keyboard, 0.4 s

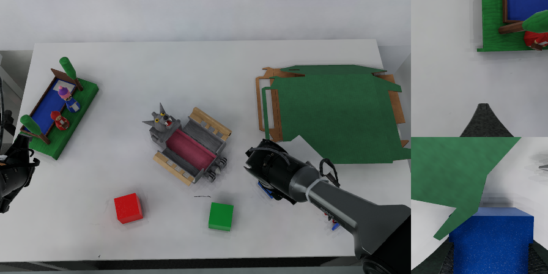R 143 798 259, 22 96 18, 63 0 -78, 47. L -363 690 251, -10 88 46, 33 -41 85, 0. Camera 850, -1 91 42, 100 1 0

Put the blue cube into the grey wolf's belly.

R> a22 r44 i4 q8 j2 x44
